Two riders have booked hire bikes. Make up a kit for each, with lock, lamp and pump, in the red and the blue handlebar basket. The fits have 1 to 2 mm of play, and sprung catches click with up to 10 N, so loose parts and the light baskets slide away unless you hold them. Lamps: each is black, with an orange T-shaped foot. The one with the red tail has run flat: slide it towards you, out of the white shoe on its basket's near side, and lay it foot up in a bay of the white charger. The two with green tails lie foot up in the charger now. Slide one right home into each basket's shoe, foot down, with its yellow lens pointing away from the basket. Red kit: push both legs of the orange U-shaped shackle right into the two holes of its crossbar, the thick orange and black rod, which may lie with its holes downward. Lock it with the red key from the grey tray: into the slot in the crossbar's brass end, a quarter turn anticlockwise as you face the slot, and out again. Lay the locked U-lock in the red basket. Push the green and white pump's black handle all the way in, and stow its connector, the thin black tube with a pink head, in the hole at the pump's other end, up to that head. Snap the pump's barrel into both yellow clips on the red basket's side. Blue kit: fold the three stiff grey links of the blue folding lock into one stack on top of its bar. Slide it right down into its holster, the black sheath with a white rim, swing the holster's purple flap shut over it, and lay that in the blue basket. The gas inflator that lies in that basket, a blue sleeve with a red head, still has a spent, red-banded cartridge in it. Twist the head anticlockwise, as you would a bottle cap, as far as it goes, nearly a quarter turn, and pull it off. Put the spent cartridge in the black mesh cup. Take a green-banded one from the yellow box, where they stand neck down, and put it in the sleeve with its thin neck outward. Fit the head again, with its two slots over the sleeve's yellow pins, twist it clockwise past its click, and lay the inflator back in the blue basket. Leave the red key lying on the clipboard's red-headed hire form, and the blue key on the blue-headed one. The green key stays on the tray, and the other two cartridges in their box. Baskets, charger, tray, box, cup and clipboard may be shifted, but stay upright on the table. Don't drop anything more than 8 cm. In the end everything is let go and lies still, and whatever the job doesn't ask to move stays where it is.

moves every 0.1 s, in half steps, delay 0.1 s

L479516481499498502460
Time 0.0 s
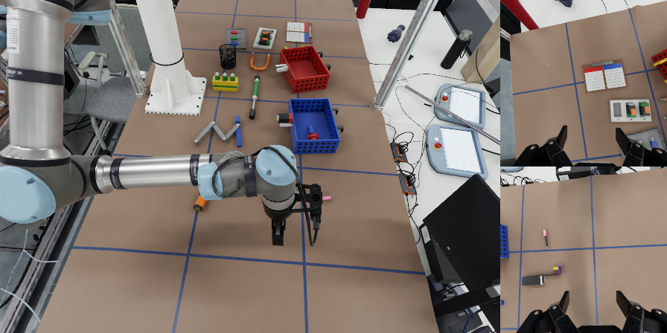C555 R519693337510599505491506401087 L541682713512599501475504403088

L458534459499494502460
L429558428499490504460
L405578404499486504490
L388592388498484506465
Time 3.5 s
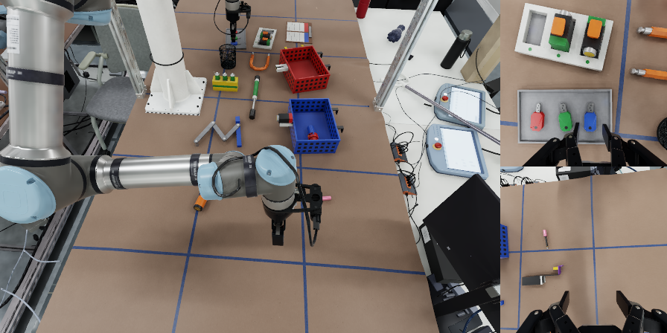C555 R519693337510599505491506401087 L476747649500600500500500400047

L500532500
L500518500
L498508499
L498504499
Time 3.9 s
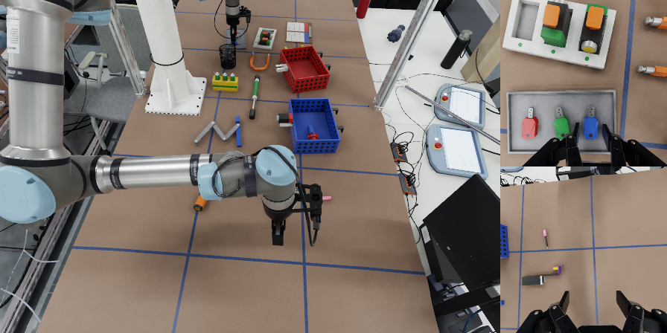C555 R519693337510599505491506401087 L476751649500600500499500400047

hold
hold
hold
hold
L500498500500500500460
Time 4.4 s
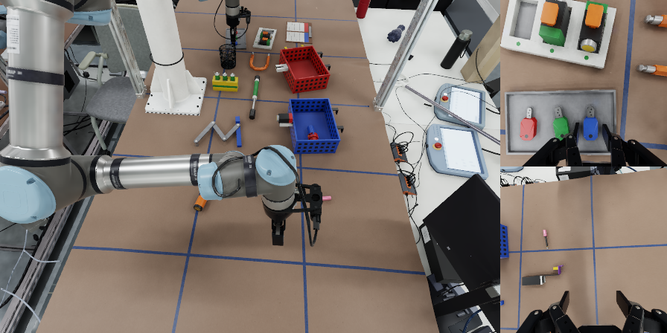C555 R519693337510599505491506401087 L476752648500600500499500400047

L500498500500500500460
L500498500500500500460
hold
L500500503500500500461
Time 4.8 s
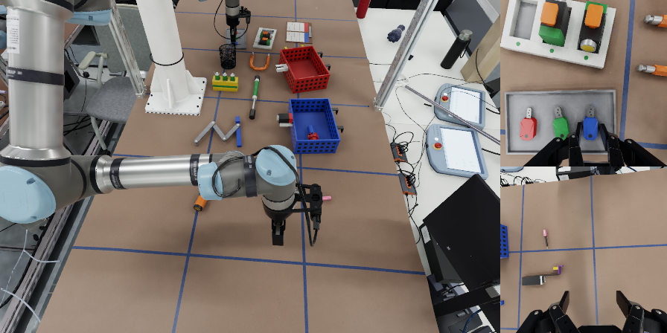C555 R519693337510599505491506401087 L476751648500600500499500400026

L500500503502500501475
L500500503502500501475
L500500503500500500475
hold
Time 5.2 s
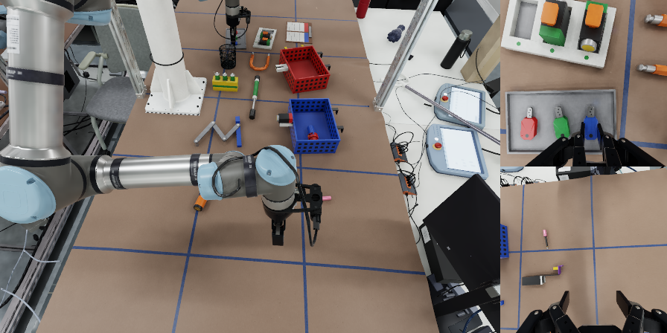C555 R519693337510599505491506401087 L476751649500600500499500400026

hold
hold
hold
hold
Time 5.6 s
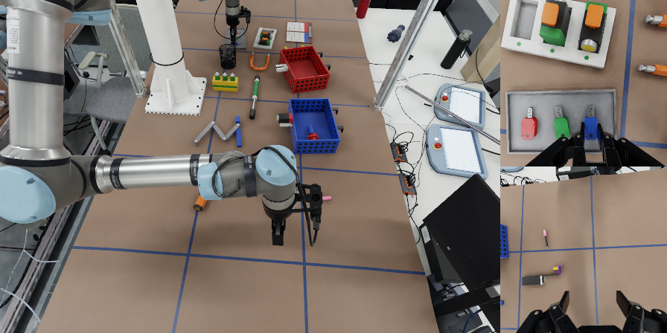C555 R519693337510599505491506401087 L476751649500600500499500400026

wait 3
L500476500
L500448500
L519426502
L538412507
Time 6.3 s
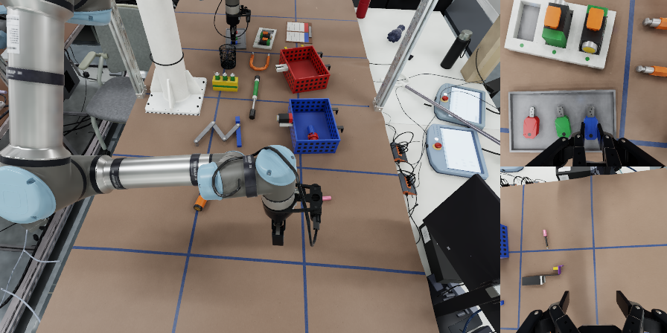C555 R519693337510599505491506401087 L476748649501600500499500400026

L586420517500502500490
L628432528500504500490
L665444537500506500490
L688452540499506502490
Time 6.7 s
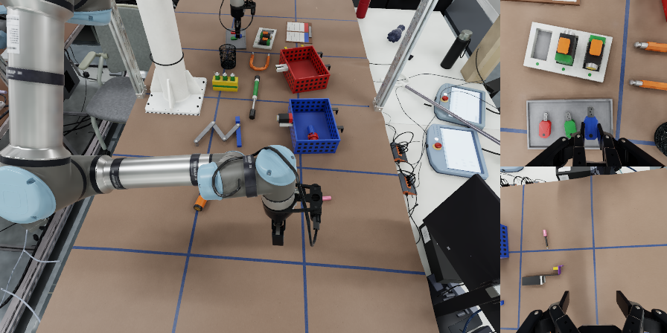C555 R519693337510599505491506401087 L487739651501600500498500400026

L702462545499506502490
L709468546499506502490
L713478547500506500490
L715488548500508500490
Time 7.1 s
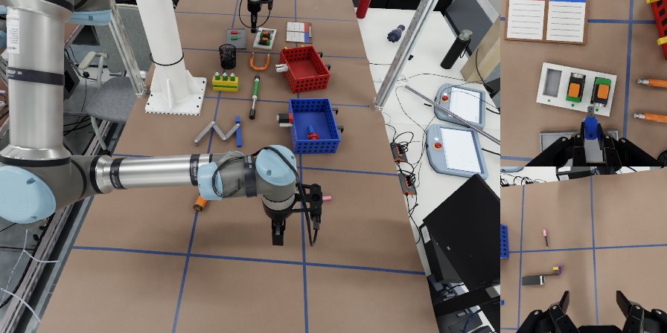C555 R519693337510599505491506401087 L514735658500600500495500400026

L715502548500508500490
L715512548500508500490
L713524547500506500490
L713530547500506500490
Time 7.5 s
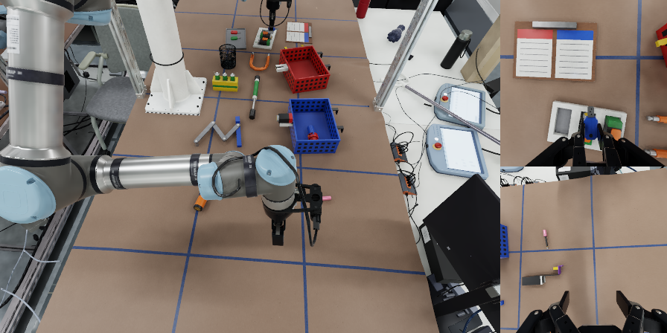C555 R519693337510599505491506401087 L537736663500600500493500400026

L702536545
L690540541500506500490
L644556530
L602570520
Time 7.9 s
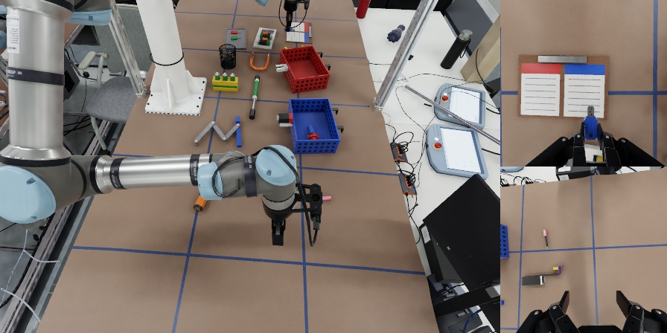C555 R519693337510599505491506401087 L560742668500600501491501400026

L561568510
L532560505
L517542501
L507528498
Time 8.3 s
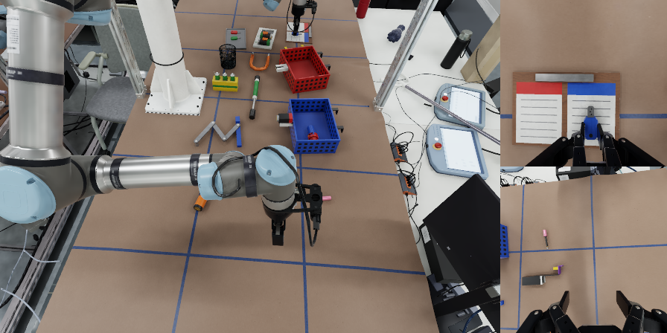C555 R519693337510599505491506401087 L567749670500600501490501401026

L502514497
L501506496
L501502496
L501502496
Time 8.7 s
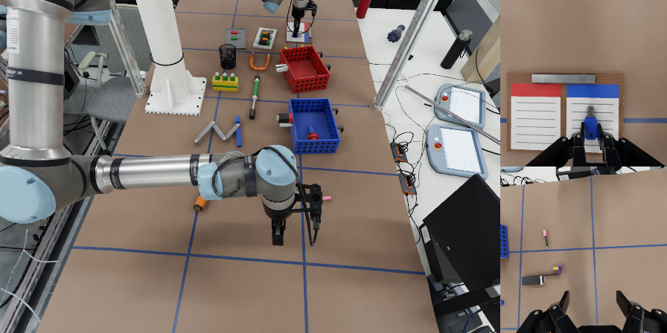C555 R519693337510599505491506401087 L568751670500600501490501401026

L501500496
hold
hold
hold
hold
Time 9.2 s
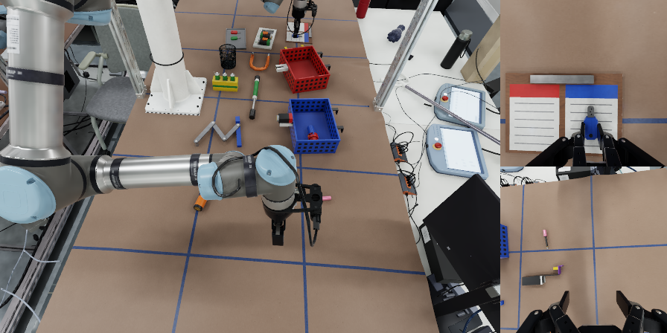C555 R519693337510599505491506401087 L568751670500600501490501401026

hold
L500500500499500502521
L500500500500500500521
L500500500500500500521
L500500503500500500521
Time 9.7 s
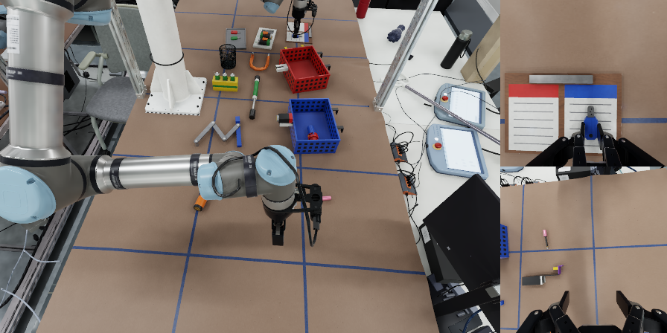C555 R519693337510599505491506401087 L568751669500600500490500401026

L500500503500500500521
L500500503500500500505
hold
hold
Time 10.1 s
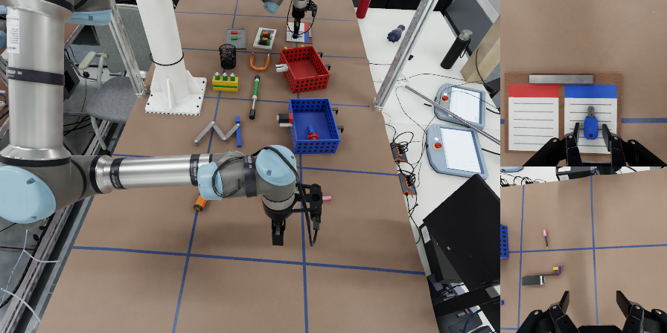C555 R519693337510599505491506401087 L568750670500600500490500401046

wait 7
L498472499
L500442500
L482416488
L463400479500502500500
L420414457500506500500
L383434438500508500500
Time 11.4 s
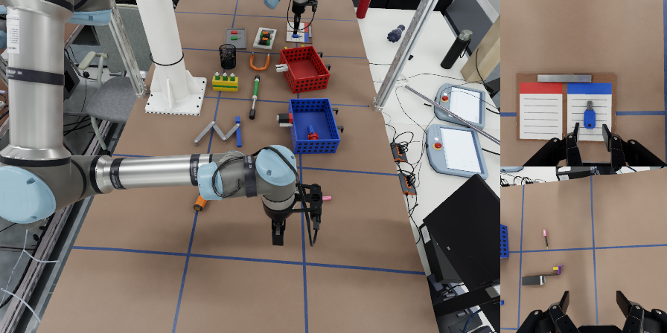C555 R519693337510599505491506401087 L565741668500600500489500401046

L353452421500510500500
L333468411500512500500
L324474406500512500500
L323478405500512500500
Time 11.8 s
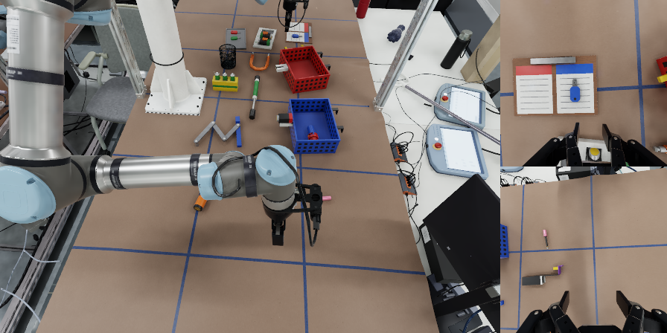C555 R519693337510599505491506401087 L548736659500600500485500401046

L341480414499512502500
L359484424499510502500
L400488446499508502500
L435492466
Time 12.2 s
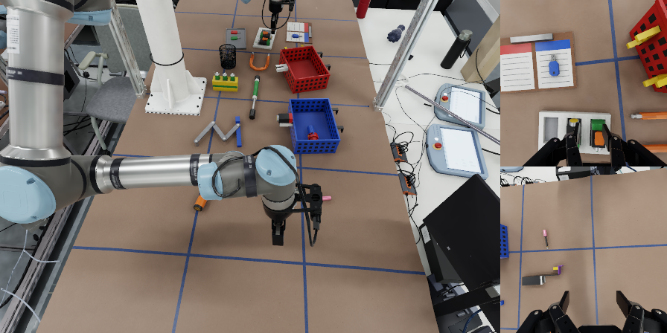C555 R519693337510599505491506401087 L530734649500600500480500402046

L462496480
L480498489
L489500494
L495500496
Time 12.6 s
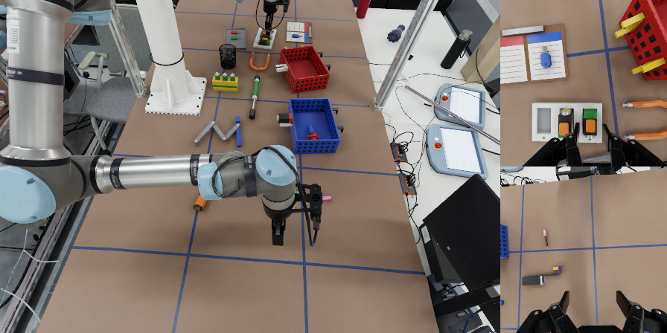C555 R519693337510599505491506401087 L525733647500600499479499402046

hold
hold
hold
hold
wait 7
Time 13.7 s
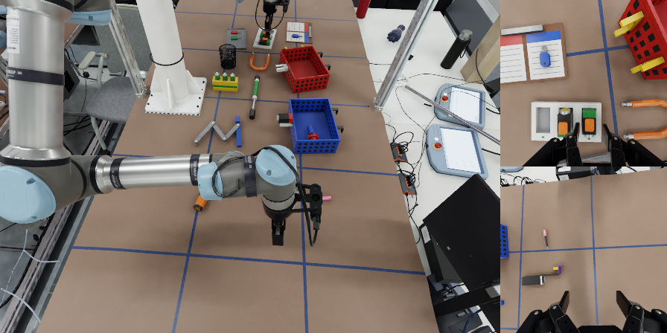C555 R519693337510599505491506401087 L525733647499600500479499402046

hold
L498528499501500498508
L498554499501500498508
L498578499501500498508
L500594497500502500508
L498586499500502500505
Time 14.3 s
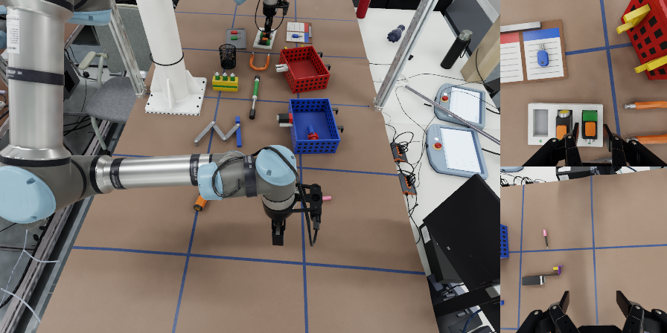C555 R519693337510599505491506401087 L525739647500600500479500402054

L498576499
L497552498
L497534498
L497520498
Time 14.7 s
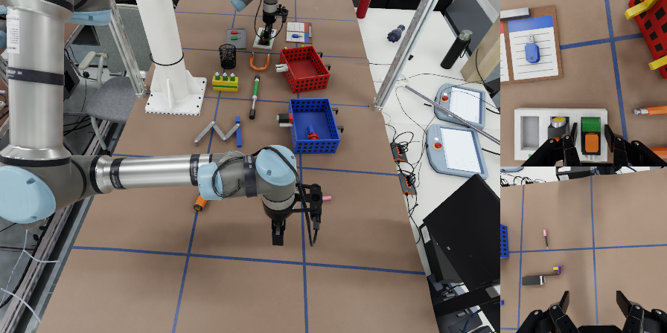C555 R519693337510599505491506401087 L525747647500600500478500402054

L498510499
L498506499
L498504499
hold
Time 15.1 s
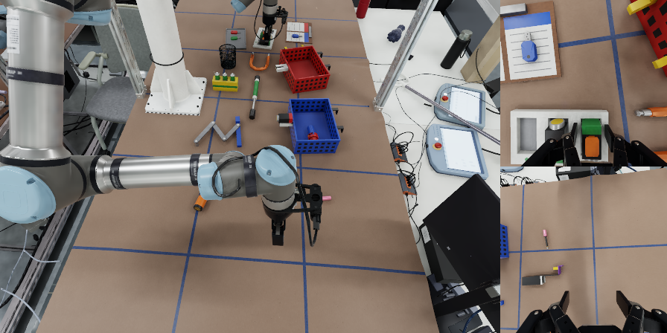C555 R519693337510599505491506401087 L525749647500600500478500402054

hold
hold
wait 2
R500500500500500500466 L500498500500500500460
R500500500500500500466 L500498500500500500460
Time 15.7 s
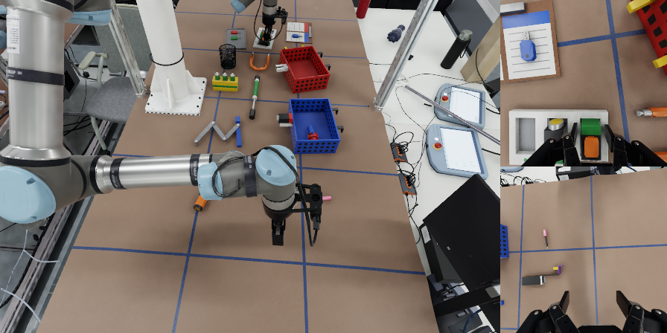C555 R519693337510599505491506401087 L525749647500600500478500402054

R500500500500500500466 L500498500500500500460
hold
R500500500500500500478 L500498500500500500460
R500500500500500500494 L500500500500500500466
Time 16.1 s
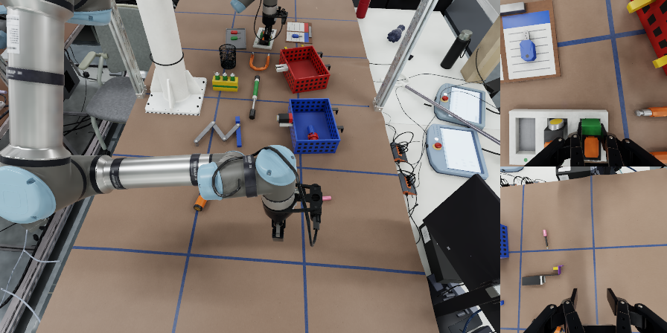C555 R519693337510599505491506401053 L525749647500600500478500402035

L500500500500500500466
L502500501500500500466
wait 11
R503498538504502501500 L498472499
R506494573509504505500 L498446499
R509490630516508505500 L498422480494496501490
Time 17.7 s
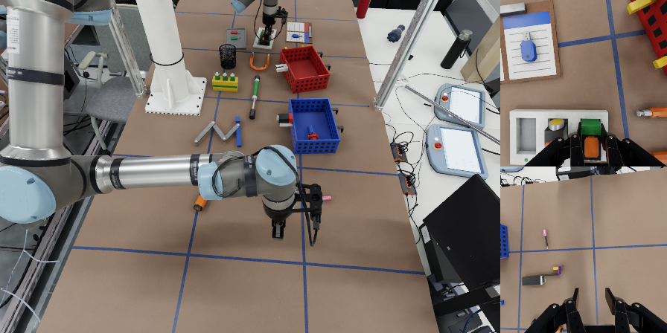C555 R519693339510599505490506401054 L525747647500600500478500402035

R512488671521510509500 L497406462489492504490
R514486700524512509500 L494404414475482509490
R515484719525512510500 L491404370462472513490
R516484727528512510500 L491408332451464517490
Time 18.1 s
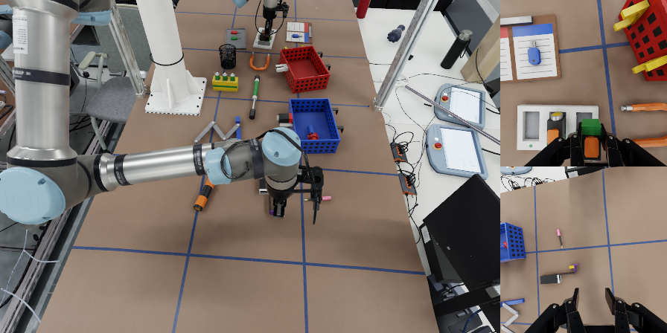C555 R521692359507599514486515402054 L525737641498600494483493402035

R515482732528514510500 L489408308444460519490
R515482735530514511500 L489408295440458521490
R514482736530514511500 L489410292439458523490
R514482736530514511500 L488410291439458523490
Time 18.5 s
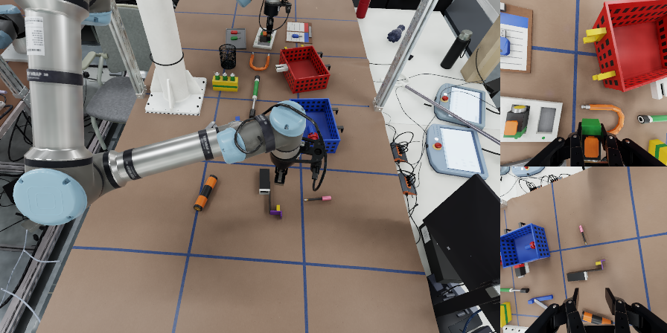C555 R523690386505597525479525405054 L524726617494595469501469405035

R514482736528512512500 L488410291439458523490
R511480736531514512500 L486410290437458524490
R510480735533514513500 L484412288437458524490
R503476735540518514500 L484410288437456524490
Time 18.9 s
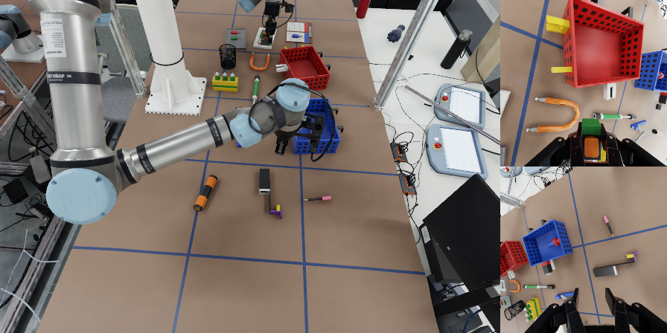C555 R525687415502593537473536411054 L523715592494583445521447418035

R495474731546520516500 L486410287437456524490
R486472716552522518500 L486410287437456524490
R479470703556522519500 L486410287437456524490
R471468684559524519500 L487408288437458524490
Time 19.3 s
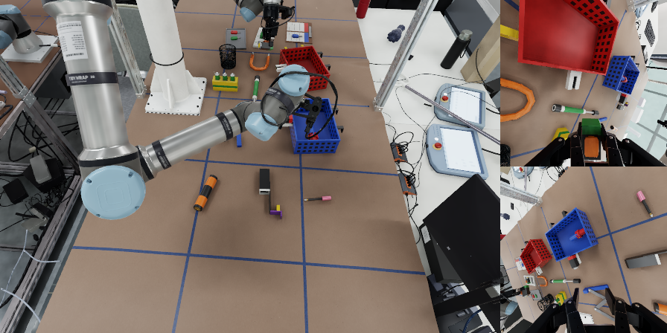C555 R525684445501583556461552424054 L522704563500563423542430442035

R465466669561524520500 L487408288436458523490
R459462667567526522500 L487408288434458525490
R454460670574530523500 L487408288434456525490
R450454682583532525500 L488408291434456525490
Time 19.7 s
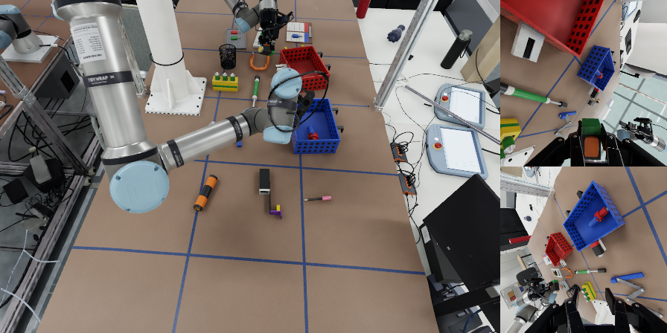C555 R521680466503565576449566445054 L521693537511541410556423471035

R445450694590536528500 L489408292437456524490
R450450682586534527500 L489418315444462522490
R452452666581530526500 L490428336449466519490
R465464618559522519500 L491450386464476513490
